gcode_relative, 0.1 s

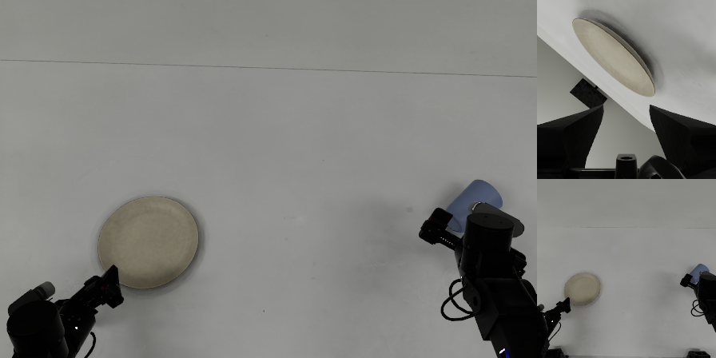R 338 -340 85, 72 -23 -66, 44 88 17, 88. L 238 287 75, 87 -13 -47, -23 74 -63, 56. Camera -34 6 883, 51 1 -86, 3 -100 1

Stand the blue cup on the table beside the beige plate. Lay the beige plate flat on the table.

T1 G91 G1 X6.8 Y-4.0 Z-0.1 A1.2 B3.2 C-1.9 S87.8
T2 G91 G1 X-0.2 Y1.0 Z-3.3 A-2.6 B2.6 C0.2 S48.5
